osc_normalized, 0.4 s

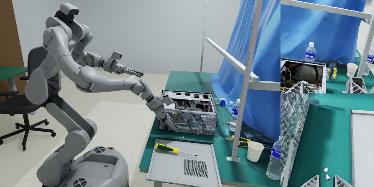R 681 -102 63, 65 4 -76, 7 -100 1, 17. L 441 7 356, 97 -8 -25, -4 -99 16, 58. Base. Camera 665 -1263 703, -16 93 -34, 99 17 0

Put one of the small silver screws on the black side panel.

[-0.009, -0.013, -0.033, 0.000, 0.016, -0.006, 0.70, 0.000, 0.000, 0.000, 0.000, 0.000, 0.000, 0.00, 0.000, 0.000, 0.000]
